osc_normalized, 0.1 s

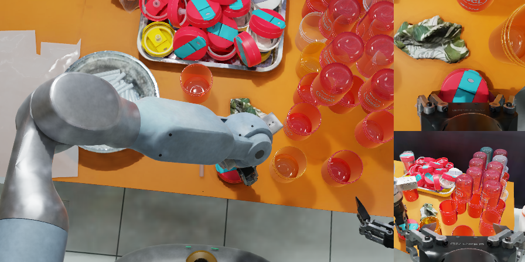R 293 -330 268, 76 22 -61, 27 -96 0, 103. L 368 -72 12, 0 0 -100, -78 -63 0, 81. Camera 171 4 1228, 22 1 -98, 5 -100 0

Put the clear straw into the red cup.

[0.035, 0.095, -0.065, -0.008, 0.050, -0.020, -0.72, -0.009, 0.049, 0.094, 0.000, 0.000, 0.000, -0.32]
